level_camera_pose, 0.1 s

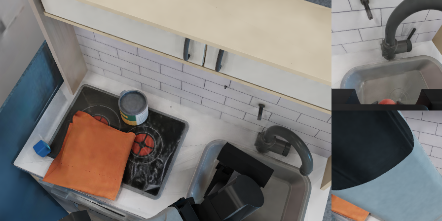R 140 828 227, 46 60 66, 83 -1 -56, 30. Camera 845, 0 90 44, 100 0 0
R535707307546560566583499444030

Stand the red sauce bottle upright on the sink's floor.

R533714306542561567584501446020
